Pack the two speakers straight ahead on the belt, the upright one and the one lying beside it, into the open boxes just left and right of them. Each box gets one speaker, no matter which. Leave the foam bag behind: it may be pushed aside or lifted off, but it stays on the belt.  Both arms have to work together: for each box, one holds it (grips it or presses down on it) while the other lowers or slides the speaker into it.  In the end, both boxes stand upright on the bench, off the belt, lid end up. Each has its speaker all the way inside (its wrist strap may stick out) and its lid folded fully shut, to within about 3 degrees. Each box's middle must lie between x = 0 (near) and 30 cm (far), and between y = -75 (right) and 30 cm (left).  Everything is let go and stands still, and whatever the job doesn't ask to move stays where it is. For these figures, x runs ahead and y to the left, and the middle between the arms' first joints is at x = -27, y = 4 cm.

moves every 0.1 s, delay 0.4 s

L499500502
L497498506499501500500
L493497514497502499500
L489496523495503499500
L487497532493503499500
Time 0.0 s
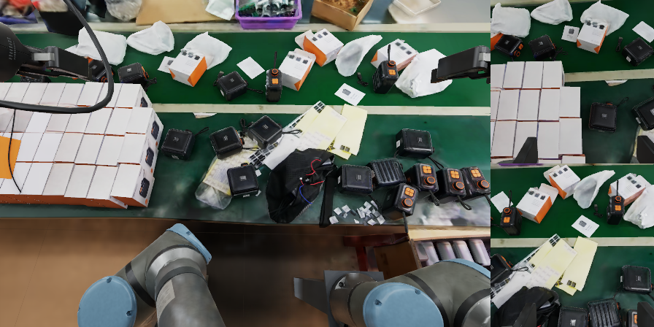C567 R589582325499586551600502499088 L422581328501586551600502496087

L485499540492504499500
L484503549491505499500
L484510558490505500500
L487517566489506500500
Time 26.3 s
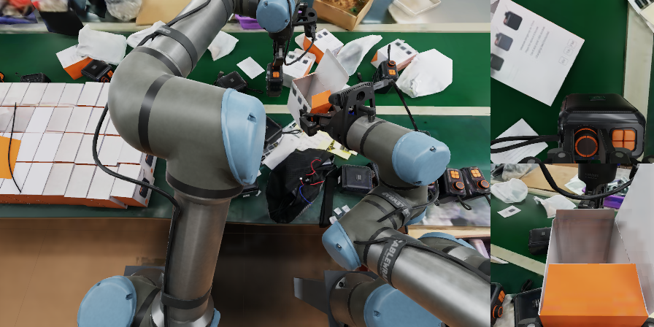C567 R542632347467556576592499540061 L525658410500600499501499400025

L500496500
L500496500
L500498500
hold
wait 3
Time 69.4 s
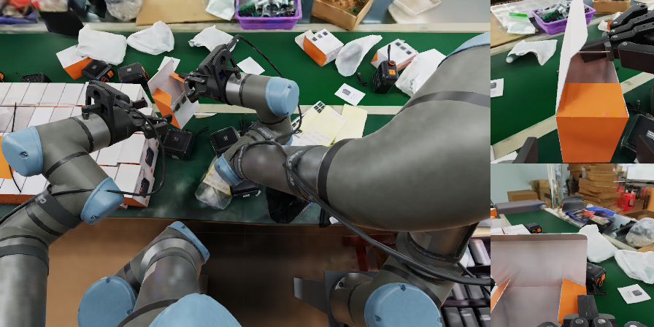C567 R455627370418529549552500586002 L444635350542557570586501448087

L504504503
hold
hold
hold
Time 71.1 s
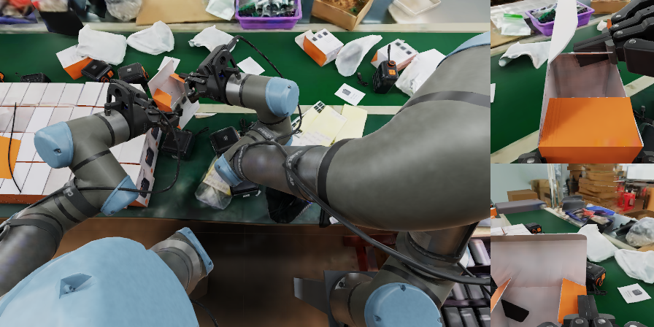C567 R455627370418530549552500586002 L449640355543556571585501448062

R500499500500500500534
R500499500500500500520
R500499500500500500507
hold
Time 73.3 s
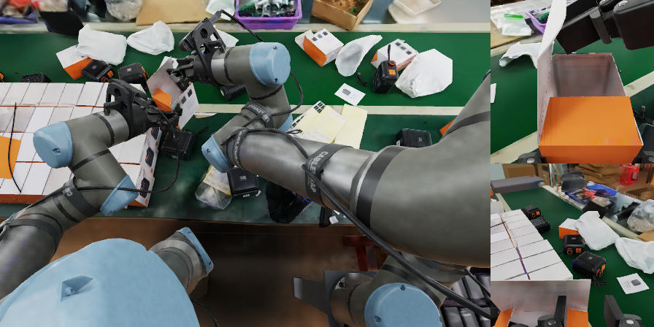C567 R451620372425548545552501586037 L448640355543556571585501448062

R500485503490500483500
R501486503490500483500
R503487504490500484500
R505488507490500484500
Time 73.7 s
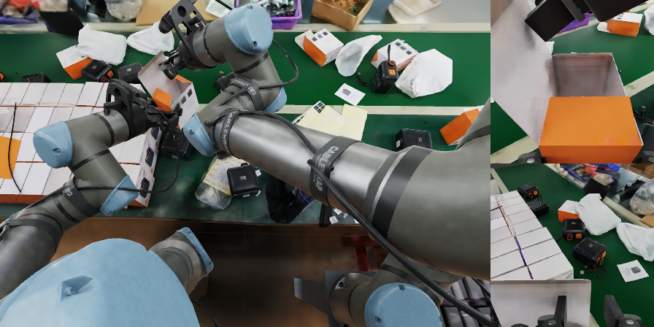C567 R448616374434564540552500585037 L448640355543556571585501448062

R507493509490501485500
R508493511491501485500
R508495510491501486500
R508493511491500485500
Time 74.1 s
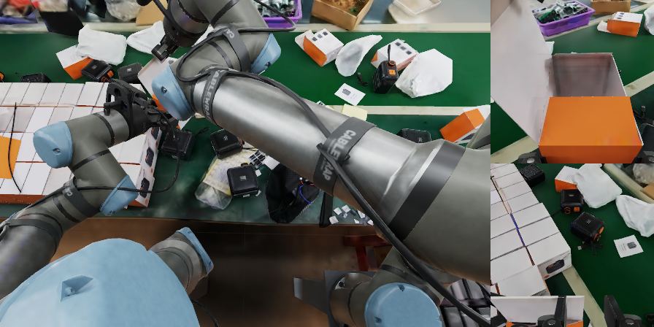C567 R449610375449580531552500585037 L448640355543556571585501448062

R509494510490500485500
R508494511491500485500
R508495511491500486500
R508494511491500485500
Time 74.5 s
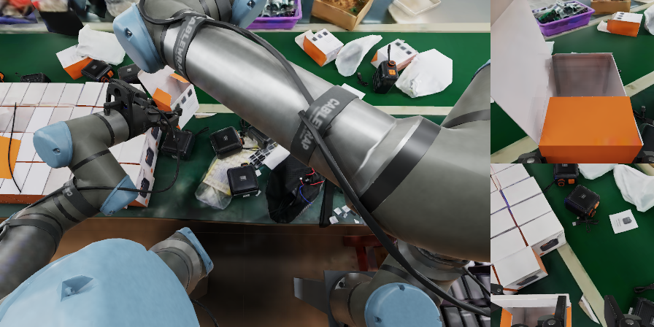C567 R452607379465591521553500585037 L448640355543556571585501448062

R506497507494500491500
R502501503497500496500
R501504501
hold
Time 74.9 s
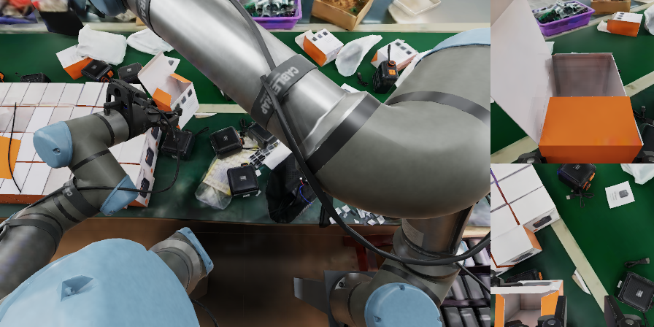C567 R455603382483598510553500585037 L448640355543556571585501448062

R500503501
R500503501
R500502500
hold
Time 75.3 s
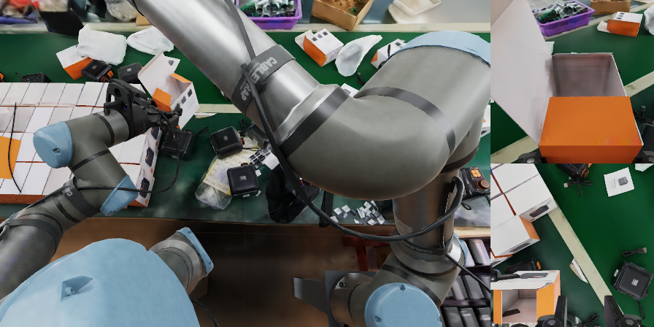C567 R456603383486599508553500585037 L448640355543556571585501448062

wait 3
R500503501500502500500
R502506504499505500500
R505511507498509501500
R509517512496514501500
R511524515494519502500
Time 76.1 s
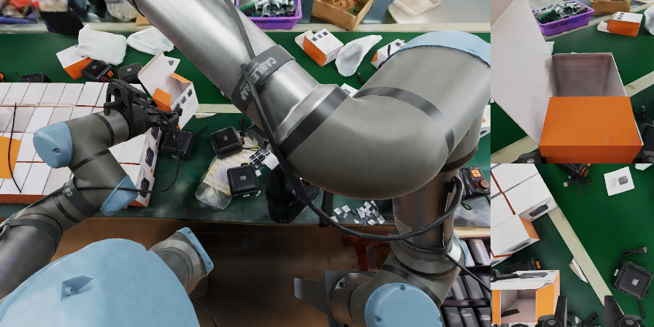C567 R456604383487599508553500585037 L448640355543556571585501448062

R513528518493524502500
R516532520492527502500
R519537521491530502500
R522540522490532502500
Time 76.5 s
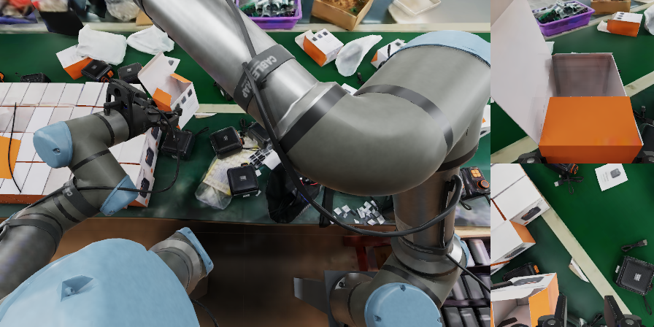C567 R458609387487599506566505575037 L448640355543556571585501448062

R524542522489534502500
R526543523488536501500
R528545523487537501500
R529545522487538500500
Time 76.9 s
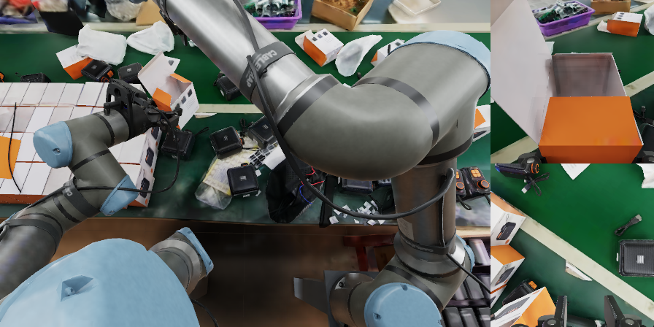C567 R465621394485599500588514545037 L448640355543556571585501448062

R530545520487537500500
R530544518487537500500
R531543517487535500500
R530540515487534499500
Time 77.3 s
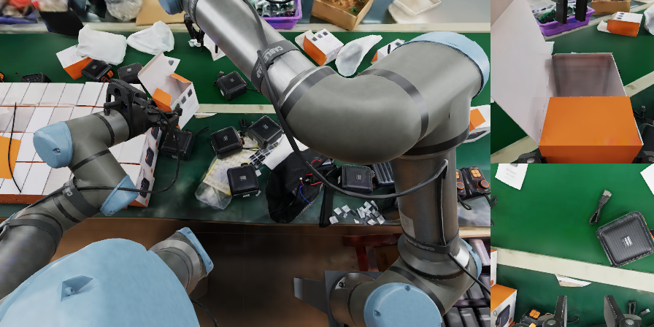C567 R474637403482598493598518498037 L448640355543556571585501448062

R529537513488531499500
R527534511489529499500
R524531509490525500500
R521527507490522499500
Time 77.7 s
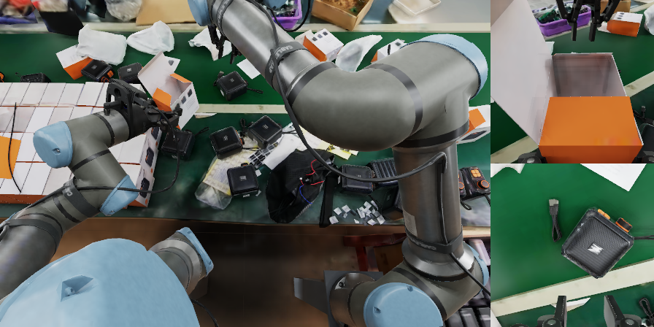C567 R485652409477596486587514452037 L448640355543556571585501448062

R517522505492518499500
R513516504494513499500
R508509503497508500500
R504505501498503500500
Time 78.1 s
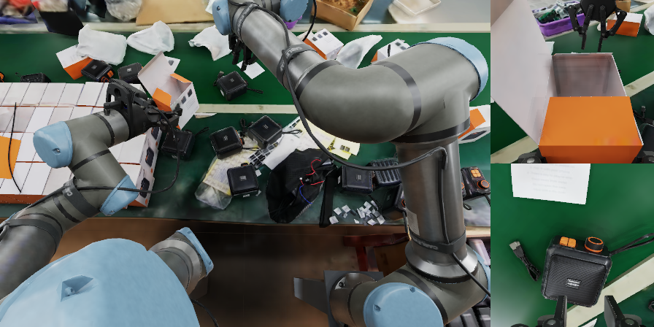C567 R494663413472594482566505425037 L448640355543556571585501448062

R501502501
hold
hold
hold
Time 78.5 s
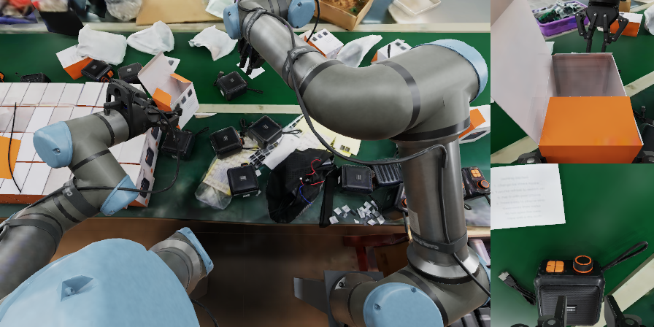C567 R498667414471594480556500417037 L448640355543556571585501448062

hold
R502506501
R503510502500501500500
R504514502500502500500
R504514502
R505515502500502500500
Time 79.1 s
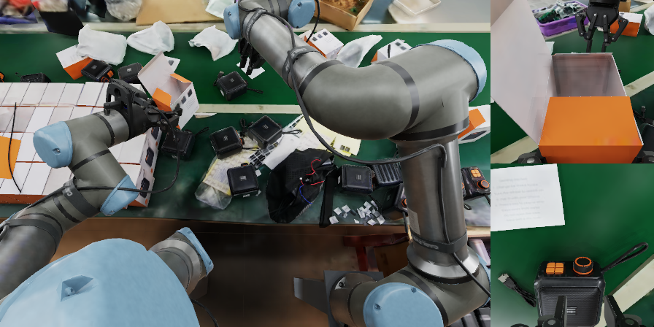C567 R498668414471593480556499417037 L448640355543556571585501448062

R505514502
R503509501
R502509501
R502510501500501500500
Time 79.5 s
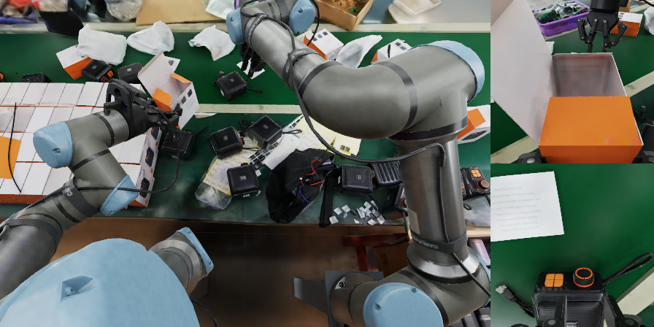C567 R499673415470594480554500416037 L448640355543556571585501448062

R502509501
R502509500
R501509500
R501510499
